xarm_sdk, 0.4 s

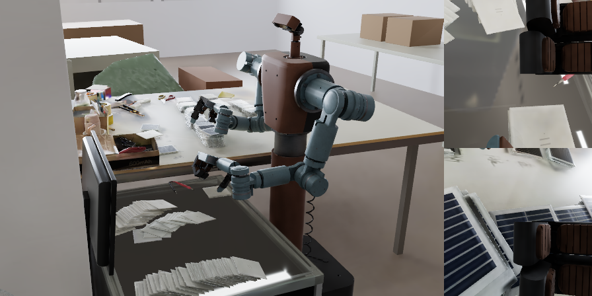R 280 -425 156, 56 -2 -83, 47 83 29, 145, tips -79 -43 124, -125 -204 91, -100 -217 86, -14 -81 62, 5 -92 52. L 389 82 50, 31 13 -94, 41 -91 1, 113, tips -78 58 117, -104 184 107, -78 195 104, -12 83 61, 8 92 53. Camera 942 1738 838, -32 -88 -34, -94 34 0
right.set_servo_cartesian([279.8, -425.3, 156.1, 160.5, 28.3, 140.9])
right.set_gripper_position(847)
right.move_thumb(-78.8, -42.7, 123.6)
right.move_index(-125.4, -203.6, 91.4)
right.move_middle(-100.4, -216.8, 86.2)
right.move_ring(-14.1, -81.5, 61.7)
right.move_little(5.4, -91.7, 52.5)
left.set_servo_cartesian([389.4, 82.1, 50.1, 179.2, -19.8, 24.4])
left.set_gripper_position(651)
left.move_thumb(-77.6, 58.1, 117.1)
left.move_index(-103.7, 184.2, 106.9)
left.move_middle(-78.2, 194.7, 104.1)
left.move_ring(-12.1, 82.5, 60.8)
left.move_little(8.2, 91.6, 52.8)

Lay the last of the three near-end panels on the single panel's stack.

right.set_servo_cartesian([279.8, -425.3, 156.1, 160.5, 28.4, 140.9])
right.set_gripper_position(844)
right.move_middle(-100.6, -217.1, 85.9)
right.move_little(5.4, -91.8, 52.7)
left.set_servo_cartesian([403.1, 85.1, 67.5, 179.2, -20.2, 24.6])
left.set_gripper_position(672)
left.move_ring(-12.1, 82.6, 60.9)
left.move_little(8.2, 91.7, 52.9)
